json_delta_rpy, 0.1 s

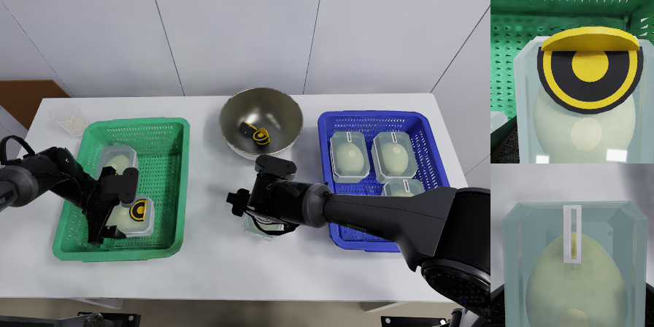R 249 -9 80, 26 1 -96, -27 -96 -8, 82. L 234 302 90, 0 -17 -99, -100 -8 1, 82. Camera 1 5 728, 50 4 -87, 2 -100 -4

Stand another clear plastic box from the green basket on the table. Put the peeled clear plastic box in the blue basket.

{"right": {"position": {"x": 0.7, "y": -7.5, "z": 13.3}, "rotation": {"roll": 0.1, "pitch": 0.0, "yaw": 0.8}, "grip": 0.68}, "left": {"position": {"x": 0.2, "y": -7.4, "z": 17.0}, "rotation": {"roll": 0.1, "pitch": 0.2, "yaw": 1.7}, "grip": 0.68}}
